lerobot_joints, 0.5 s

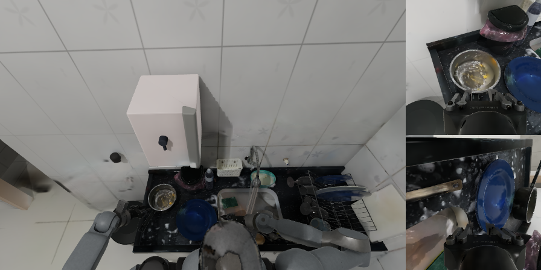R joints -25 27 -60 118 -51 4 -17, 330 -42 61, 30 69 -66, 16 64 75, 27. L joints 155 -27 -97 -118 -64 34 25, 353 404 176, 53 -33 -78, -42 -90 9, 35. Camera -67 41 1305, 65 3 -76, 1 -100 -3
{"right_j1.pos": -24.9, "right_j2.pos": 27.0, "right_j3.pos": -59.6, "right_j4.pos": 118.4, "right_j5.pos": -50.7, "right_j6.pos": 3.9, "right_j7.pos": -16.7, "right_grip.pos": 27, "left_j1.pos": 155.2, "left_j2.pos": -27.1, "left_j3.pos": -97.4, "left_j4.pos": -118.0, "left_j5.pos": -63.6, "left_j6.pos": 34.1, "left_j7.pos": 24.6, "left_grip.pos": 35}

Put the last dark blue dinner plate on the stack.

{"right_j1.pos": -20.6, "right_j2.pos": 0.1, "right_j3.pos": -54.1, "right_j4.pos": 131.9, "right_j5.pos": -35.3, "right_j6.pos": 7.5, "right_j7.pos": -18.8, "right_grip.pos": 26, "left_j1.pos": 155.2, "left_j2.pos": -27.1, "left_j3.pos": -97.4, "left_j4.pos": -118.0, "left_j5.pos": -63.6, "left_j6.pos": 34.1, "left_j7.pos": 24.6, "left_grip.pos": 35}
